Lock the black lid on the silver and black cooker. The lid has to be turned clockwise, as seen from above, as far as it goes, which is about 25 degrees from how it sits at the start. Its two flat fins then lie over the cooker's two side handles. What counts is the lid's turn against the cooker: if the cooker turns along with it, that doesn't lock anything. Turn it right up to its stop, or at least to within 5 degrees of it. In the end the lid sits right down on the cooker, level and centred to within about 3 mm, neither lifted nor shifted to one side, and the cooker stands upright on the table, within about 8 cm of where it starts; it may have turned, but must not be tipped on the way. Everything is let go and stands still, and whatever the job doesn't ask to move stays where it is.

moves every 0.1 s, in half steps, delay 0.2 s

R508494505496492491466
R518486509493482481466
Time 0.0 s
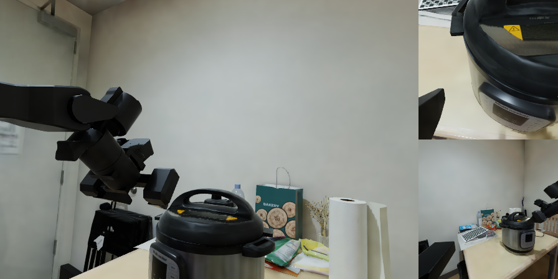C495 R468526370529563572593499463086

R520486510491482480480
R517484511491482480500
R519486512491480480500
R520486510493482481500
R517486511493482481500
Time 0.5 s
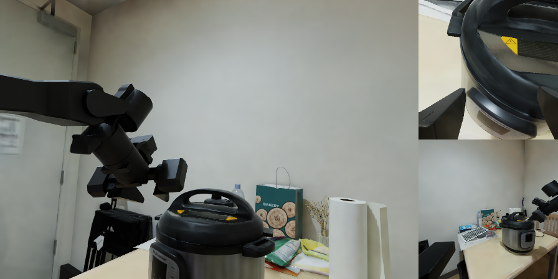C495 R473523372528564572596480481052

R520484513492482479500
R517486511493482481500
R517486511493482481500
R520482510492480479500
R520486510491482480500
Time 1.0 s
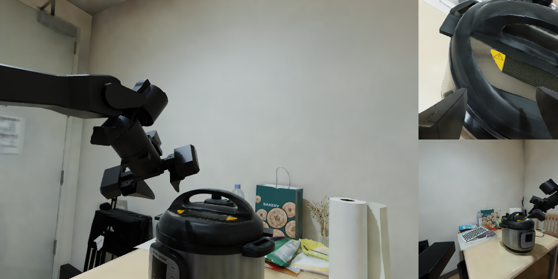C495 R477520375527564572594466495052

R520486510491482480500
R520484513491482480500
R517486511493482481500
R518486509493482481500
R520486513492480479500
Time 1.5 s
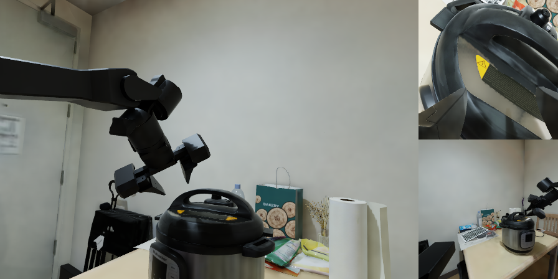C495 R482517377526565571586450514052

R517484511493482481500
R518484509491482480500
R521484511491482477500
R517486511493482481500
R517484511493482481500
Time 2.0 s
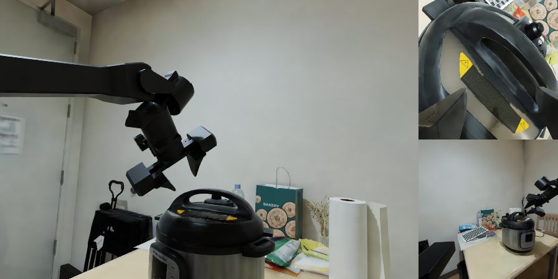C495 R487514380526566570573439531052

R521486511492480479500
R518484509494482480500
R517486511491482480500
R519484512491482480500
R520486510493482481500
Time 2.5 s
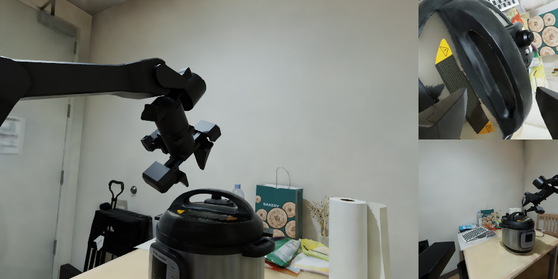C495 R492511383525567570557431545052

R511492505496490491500
hold
hold
hold
hold
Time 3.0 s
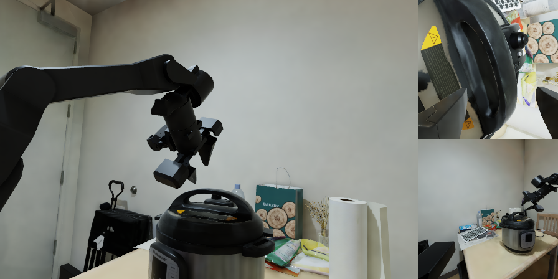C495 R494510384525568569546429553052

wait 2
R505508508498496496500
R508514517498492492500
R515520521498490492500
R513522520497490493500
R512520522497490493500
R512520519497492493500
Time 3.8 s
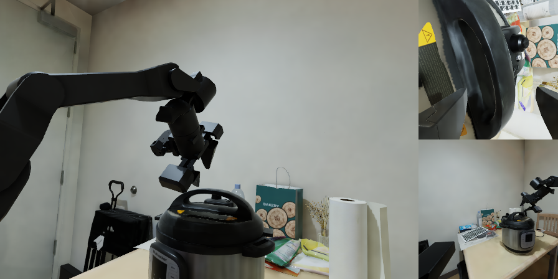C495 R496513388524567570539427556052

R513518517497492493500
R510516518497490493500
R508516517497492493500
R506514516497492493500
R506516516499492494500
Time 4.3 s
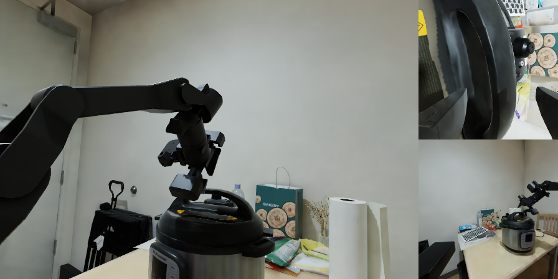C495 R499517392522567570530427561052

R507512511499494494500
R505512510498494496500
R506510509
R504508509499496497500
R502508508
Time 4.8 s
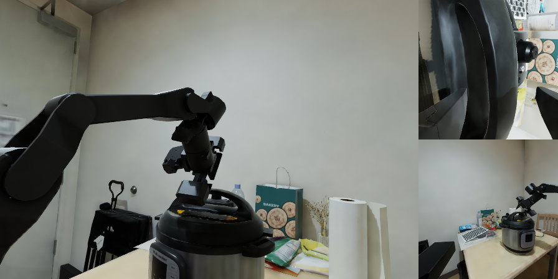C495 R500520395521568571525426563052

R505508508
R502508508
R503506507
R503508507
R503508507
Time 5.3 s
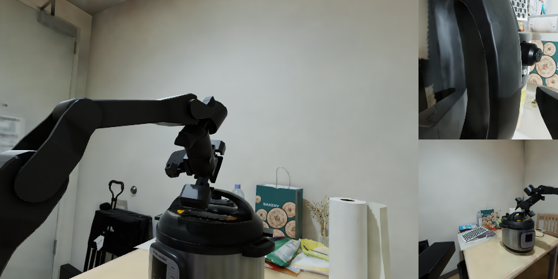C495 R501522397521567571524426563052

R503510507
R503510507
R503508507
R501506506
R501508506
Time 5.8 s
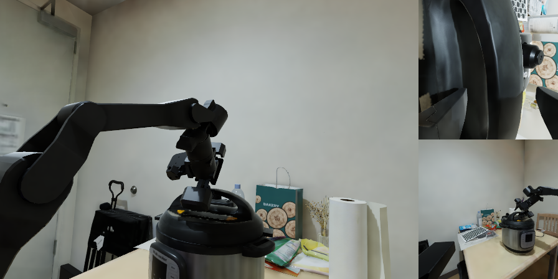C495 R501523399521567571523426563052

R503506507
R501506503
hold
hold
hold
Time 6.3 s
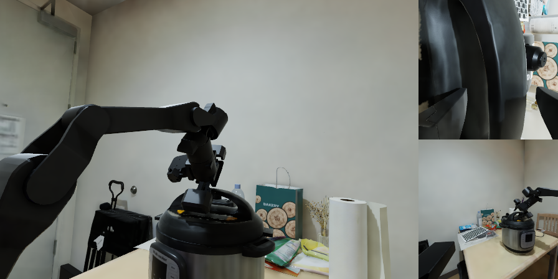C495 R502524400521567571523426563052

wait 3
R501498503500500500481
R501498503500500500480
R501498503500500500482
hold
R500500500500500500471
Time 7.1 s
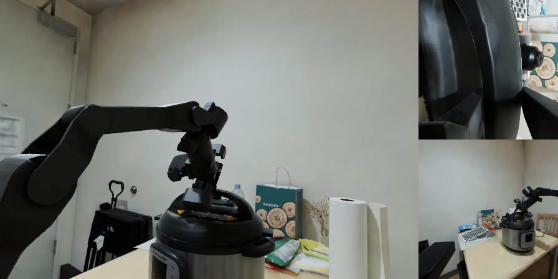C495 R502524400521567571523426563029

R500502500498500499474
R501508498498500499476
R499508497500500500477
R499508497500512500477
R502506497500526500490
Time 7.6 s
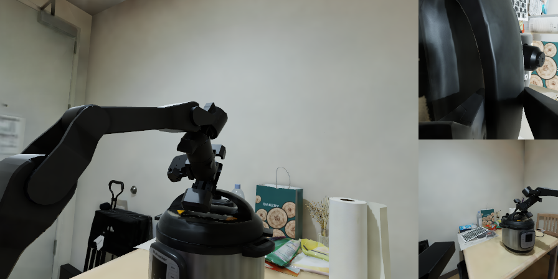C495 R502524400521567571523426563023

R502506497499532502490
R504506498499534502490
R506504499499534502490
R506504499499532502490
R504500498499532502490
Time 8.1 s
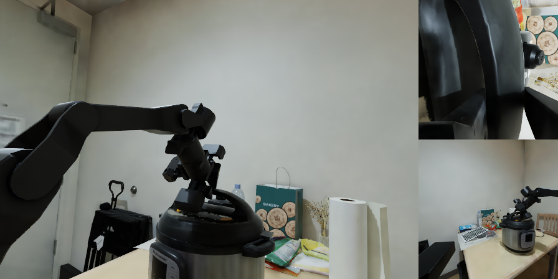C495 R502524400539566564536425555022

R504500498499534502490
R505500496500534500490
R504500498500532500490
R504502498500520500490
R501500498500506500490
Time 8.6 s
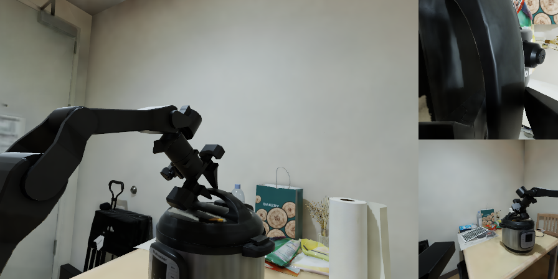C495 R504524400555567551550425544022

hold
hold
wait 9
R500498500500500500530
R500496500500500500530
R502494501500498500527
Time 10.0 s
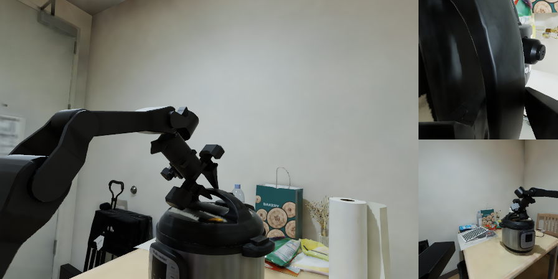C495 R504524400556566549551425543024

R499490502498492499506
R492482495499492497500
R486478489501492498500
R484476485501494498500
R484478485498494499500
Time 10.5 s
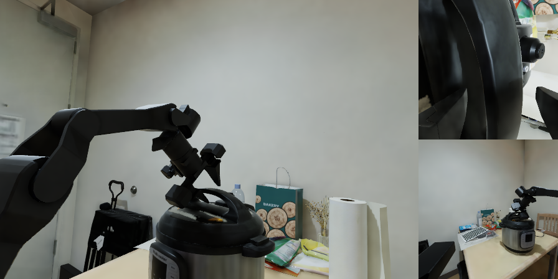C495 R503522398555567550552426543052

R489486491
R489482491501496498500
R488476490502494497500
R487472487502494497500
R490470486502494497500
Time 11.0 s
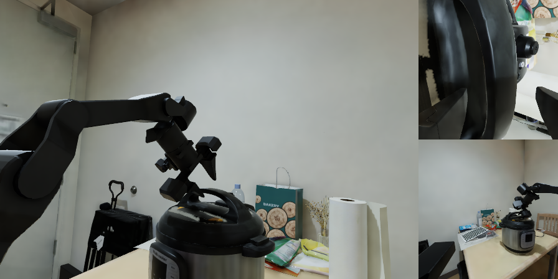C495 R500517395553567552550426544052

R488470485503496495500
R489474488503496495500
R490478489
R492476490500494496500
R491470487502494497500
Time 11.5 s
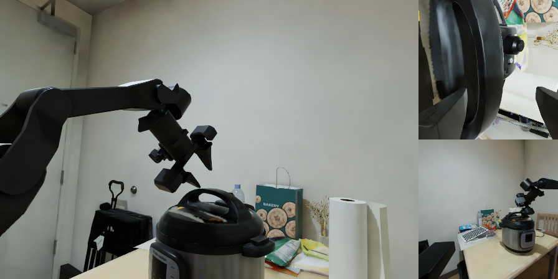C495 R497512392553565555548424544052

R491470487502494497500
R490468486502496497500
R491474487502496497500
R494484494
R498496499
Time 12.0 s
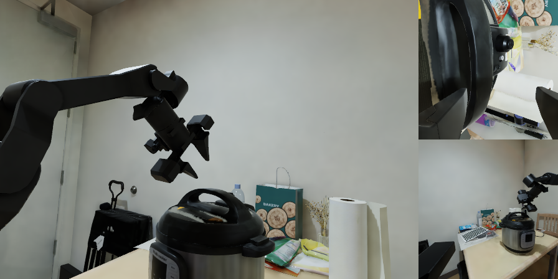C495 R495506389552563557546423544052

hold
R500496500
R497494501
R497494501
hold
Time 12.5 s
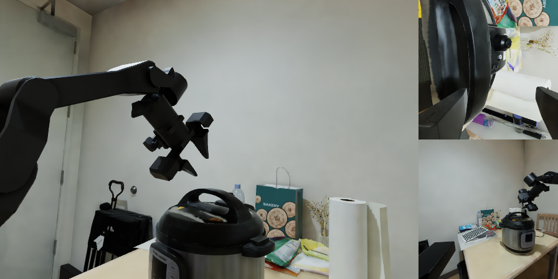C495 R495505388552563558545422544052

hold
hold
hold
hold
hold
